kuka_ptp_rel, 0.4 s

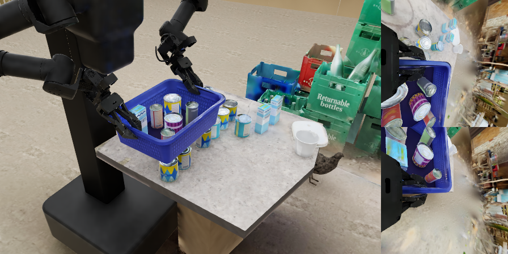R joints 61 -32 13 -150 -31 20 -36, 225 -170 210, 75 7 -66, -3 -99 -14, 20. L joints -3 84 -82 -143 53 -25 59, 242 214 212, 75 -11 -65, -3 -99 14, 21. Camera 873 -823 865, -45 69 -57, 84 55 0

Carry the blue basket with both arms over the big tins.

R: PTP_REL {A1 -14.28, A2 2.52, A3 -1.90, A4 1.66, A5 -9.24, A6 11.47, A7 -3.22}
R: GRIP(0.0)
L: PTP_REL {A1 -6.63, A2 -1.55, A3 6.06, A4 1.82, A5 11.68, A6 6.40, A7 -4.13}
L: GRIP(0.0)
